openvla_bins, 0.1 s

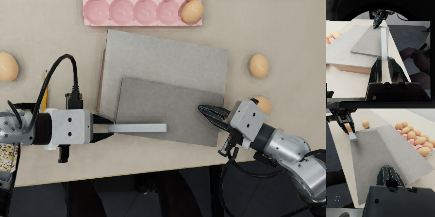R 75 1 660, -83 -42 36, 50 -85 16, 0. L -95 34 611, 80 3 61, 1 100 -6, 14. Camera 699, 30 0 -95

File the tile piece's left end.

128 128 128 128 128 128 0 129 124 128 128 127 125 0
